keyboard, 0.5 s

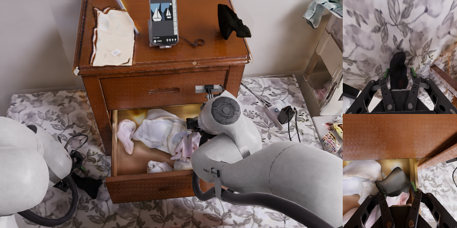R 113 885 604, -4 88 47, 100 -1 10, 70. L -347 1082 506, 18 98 6, 36 -12 92, 70. Camera 1123, 0 80 60, 100 0 0

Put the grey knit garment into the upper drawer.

R> a1 f18 w5 x5 L> a3 r76 s12
